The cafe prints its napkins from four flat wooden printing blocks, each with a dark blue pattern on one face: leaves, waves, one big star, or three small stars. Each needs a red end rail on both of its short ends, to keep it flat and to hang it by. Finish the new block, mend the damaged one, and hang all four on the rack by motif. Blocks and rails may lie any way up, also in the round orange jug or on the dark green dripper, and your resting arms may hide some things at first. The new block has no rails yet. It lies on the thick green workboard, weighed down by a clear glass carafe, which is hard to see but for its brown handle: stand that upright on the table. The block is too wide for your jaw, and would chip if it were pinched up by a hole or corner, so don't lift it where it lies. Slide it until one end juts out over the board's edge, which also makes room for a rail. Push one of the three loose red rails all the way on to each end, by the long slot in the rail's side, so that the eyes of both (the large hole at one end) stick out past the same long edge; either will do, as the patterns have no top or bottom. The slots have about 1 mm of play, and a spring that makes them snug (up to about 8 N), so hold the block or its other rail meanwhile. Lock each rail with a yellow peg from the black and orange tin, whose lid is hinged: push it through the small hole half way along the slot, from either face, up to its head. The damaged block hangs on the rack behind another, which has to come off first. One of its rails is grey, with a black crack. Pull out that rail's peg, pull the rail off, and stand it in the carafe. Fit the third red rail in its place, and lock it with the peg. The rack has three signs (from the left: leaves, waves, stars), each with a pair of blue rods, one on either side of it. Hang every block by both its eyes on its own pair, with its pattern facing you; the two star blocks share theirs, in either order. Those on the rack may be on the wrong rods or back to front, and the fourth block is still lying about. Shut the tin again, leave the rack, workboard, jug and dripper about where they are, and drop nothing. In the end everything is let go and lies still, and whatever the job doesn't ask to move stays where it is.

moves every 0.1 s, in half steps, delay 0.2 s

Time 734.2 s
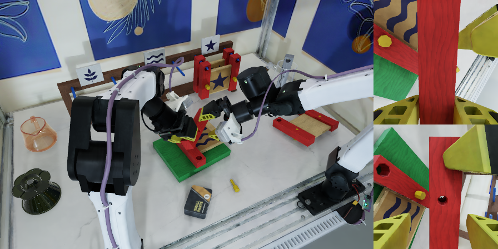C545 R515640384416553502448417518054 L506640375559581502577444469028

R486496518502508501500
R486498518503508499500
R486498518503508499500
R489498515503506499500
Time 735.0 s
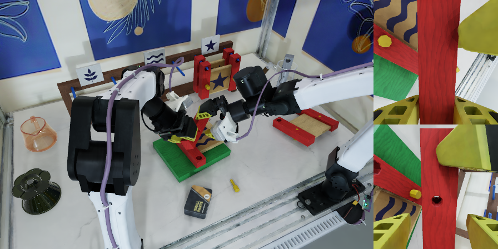C545 R513639386415553505448416518054 L506640375559581502577444469028

hold
hold
hold
R501500498500500500460
R501500498500500500460
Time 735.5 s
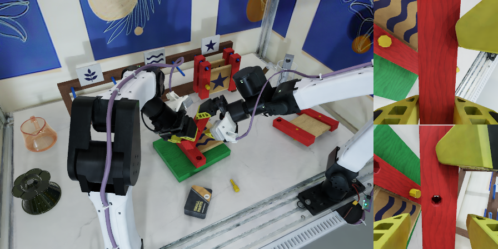C545 R513639387416553506448416519054 L506640375559581502577444469028

R501500498500500500466
R501500498500500500468
R501500498500500500468
R501500498500500500468
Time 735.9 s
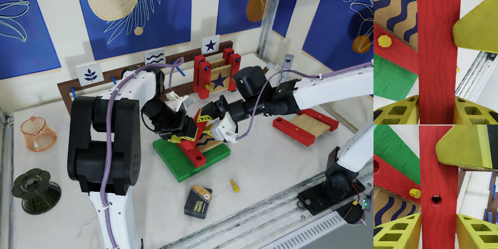C545 R513639387416553506448416519033 L506640375559581502577444469028

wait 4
L500498500500500500522
L500500500500500500522
L500500500500500500518
hold
R503500503
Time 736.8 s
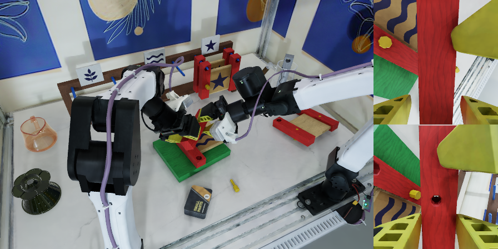C545 R513639386416553506448416518033 L506640375559581502577444468048

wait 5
L488486497
L475470498
L464454497
L458450492
L449462486503504503500
L444474484506508507500
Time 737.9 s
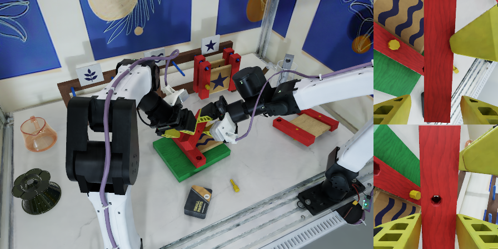C545 R513639386416553505448416518033 L503635377559581505578445469048

R527502514498502499490 L431494494518512510507
R551504529497504497490 L421508507529518515507
R549502523 L441510505525516513500
R556504518490508493490 L452522510532522512500
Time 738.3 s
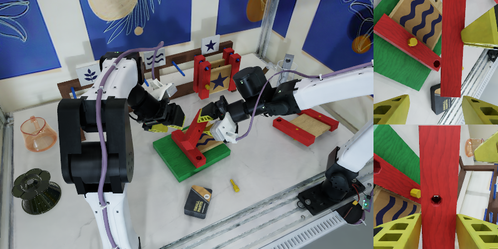C545 R514640388416554507448417520033 L494632378558581509579448466053

R565514511483514488490 L458534516539528511500
R556520503483510488490 L466526513535524509500
R554522506478518486490 L468528519541528507500
R549526504471524485490 L478532521547532507500
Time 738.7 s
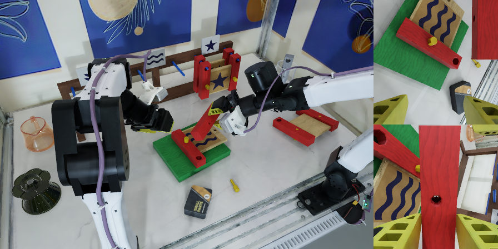C545 R523639394418555514450418526033 L486637379555582514578455455054

R553528508466534483490 L487548514551538509500
R555526515464540482490 L497552512555540509500
R551524518463542484490 L518546514558542512500
R545520522463544484490 L534536517562540514500
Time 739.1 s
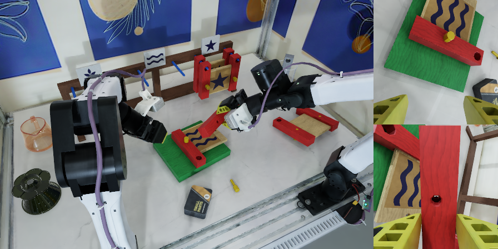C545 R529641396422560517450424541033 L482647380554582519572466440054

R536510522464546487490 L549524523561536516500
R526500525467546490490 L558518528557534514500
R521496527466546492490 L542512534547524512500
R518500528466548494490 L522512534537514510500
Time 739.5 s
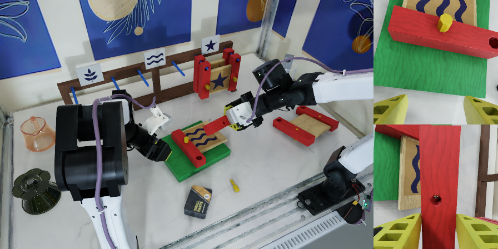C545 R534644398430568521456436563033 L487658379554580525562482423054

R517508525463548490490 L513508534529506508500
R515514522461548489490 L516510529521504507500
R515516522461548489490 L522508525513504506500
R514514519463548490490 L523508521507502503500
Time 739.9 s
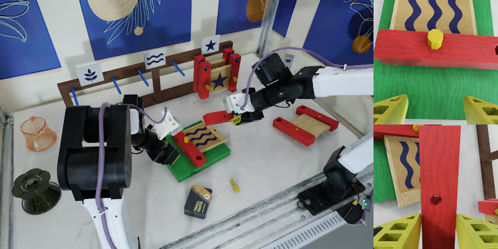C545 R535642402435572525471447580033 L492661383554578532556495417054

R514514517464548488490 L522508520
R513514515464548488490 L522502525
R512514512464550487490 L516496524505496502500
R511514509464550487490 L507494523505496502500
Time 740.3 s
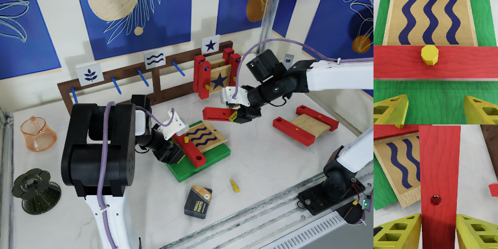C545 R535643405442577526489462592033 L496663384554578532554498416054

R513516506467550486490 L501494518505496502500
R513518501467548486490 L497494516505498502500
R512518497468548484490 L498494514505498502500
R511518494469548482490 L498494514
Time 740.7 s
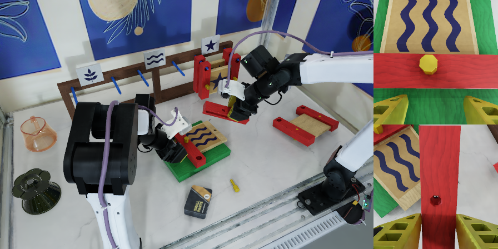C545 R536643408450583526511476597033 L498663385553578533554498416054

R512518492469548482490 L499496513
R513518490471550481490 L500496509
R517520490471550481490 L500498504
R518520488474552480490
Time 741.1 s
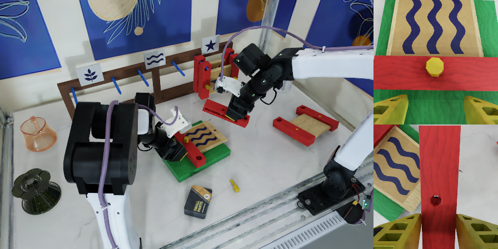C545 R535644408459588524532489594033 L498662387553578534555500417054

R523522488473552482490
R525522489475552482490
R528522491477552483490
R530522491479550484490
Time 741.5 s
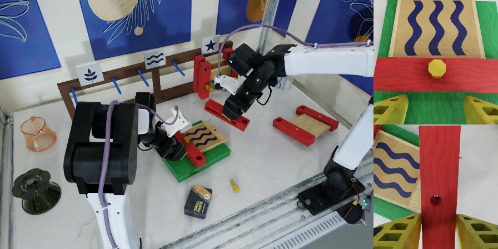C545 R535645408467592522554499584033 L498662387552578535555500417054

R527518492484538486490
R527518492486532487490
R528518495487530490490
R532520497485532489490
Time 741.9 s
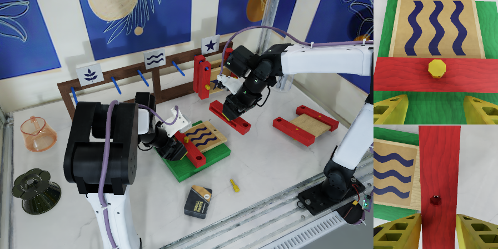C545 R538647408473594520571505570033 L498662387552578535555500417054

R531520494488526488490
R529520493489518486490
R527520492491510485490
R527520492493506486490
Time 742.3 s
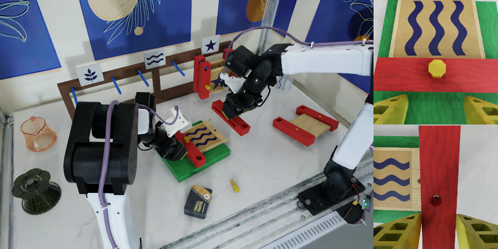C545 R538647408474594520579509560033 L498662387552578535555500417054

R527520494493504486490
R527520494494502484490
R523518493495502487490
R518514495497500488490
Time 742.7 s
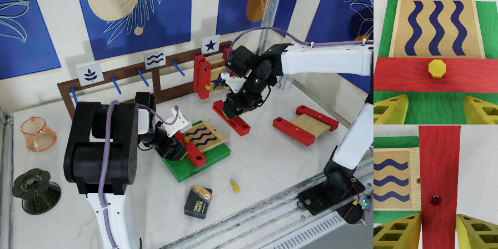C545 R539647408475595520581510558033 L498662387552578535555500417054

R510508498499500493490
R505506498
hold
hold
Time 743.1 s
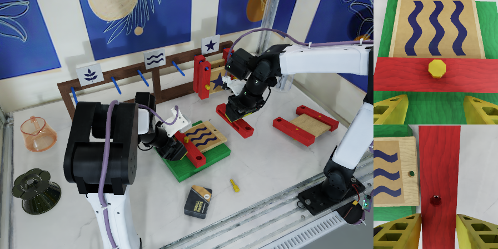C545 R541649408480596518582507557033 L498662387552578535555500417054

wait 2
R494520504500502500490
R490540509498506499490
R488556512497508501490
R482556516500510504490
